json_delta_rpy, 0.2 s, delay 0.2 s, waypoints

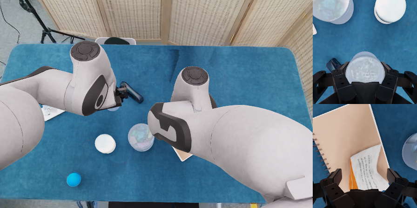R 467 -110 63, -6 5 -100, -21 98 6, 85. L 519 139 121, 0 0 -100, -23 97 0, 57. Camera 212 -27 884, 37 0 -93, 1 -100 1

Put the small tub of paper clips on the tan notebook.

{"right": {"position": {"x": 3.9, "y": 1.2, "z": 3.5}, "rotation": {"roll": 4.0, "pitch": 6.1, "yaw": -5.8}}, "left": {"position": {"x": -1.1, "y": -13.2, "z": -1.2}, "rotation": {"roll": 0.1, "pitch": 0.0, "yaw": -1.0}, "grip": 0.20}}
